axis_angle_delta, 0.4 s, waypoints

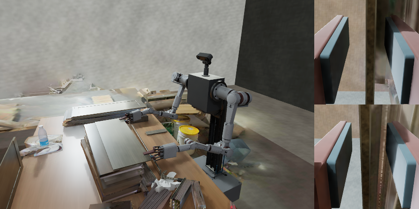R 760 -176 248, 97 25 -1, -1 1 -100, 23. L 805 374 253, 99 -14 1, 1 -1 -100, 23. Base. Head 0 35. Camera 1244 1307 949, -45 -82 -34, -88 48 0

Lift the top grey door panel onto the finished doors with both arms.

right position: 0.5 -0.1 0.2; rotation: -0.70 -0.71 0.01 0.5; gripper: 0.0
left position: 0.5 0.0 -0.2; rotation: 0.72 0.66 0.21 0.4; gripper: 0.0
base: 0.0 0.0 0.0
head: 0.0 -0.1
